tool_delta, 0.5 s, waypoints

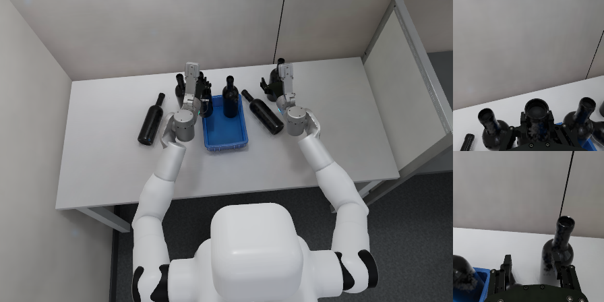R 152 988 732, -22 34 92, 97 -1 24, 56. L -113 926 687, 12 36 93, 99 0 -13, 27. Camera 1222, -2 91 40, 100 2 0

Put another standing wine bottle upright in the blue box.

R500537511497499502501 L508516520500501500473
